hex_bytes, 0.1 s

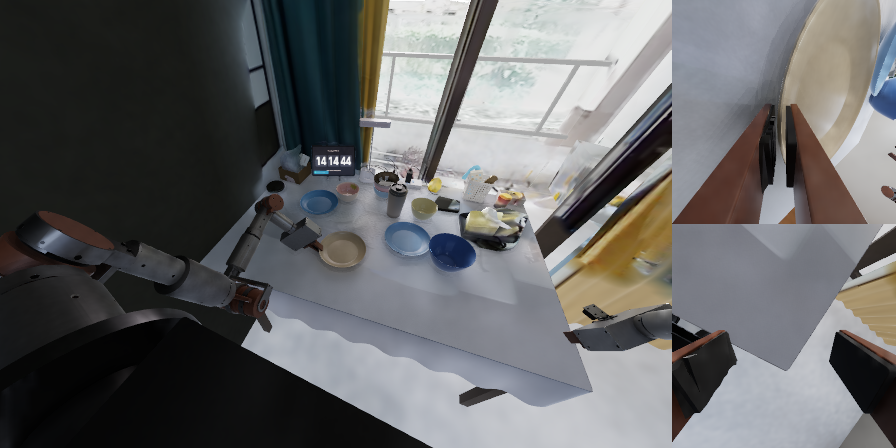R 617 599 213, 12 95 28, 95 -19 25, 72. L -79 739 602, 64 77 0, 77 -64 -1, 6. Base. Head 23 45. Camera 766, -1 71 71, 100 1 0

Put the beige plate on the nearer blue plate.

8008008008008008000068028058047FA7F57FBFFF800800800800800
